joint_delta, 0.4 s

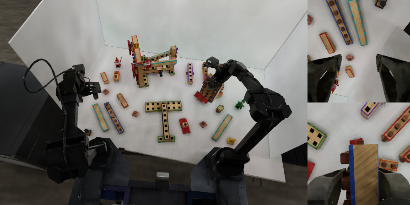R joints -2 8 19 14 53 -50, 406 -251 174, 17 18 -97, 66 -75 -3, 43. L joints 18 -29 40 -1 70 0, 225 362 256, 15 5 -99, -30 95 1, 55. Camera -197 31 996, 50 3 -87, 7 -100 1

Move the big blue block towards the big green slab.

R537443598526463427457 L503508500500502503500
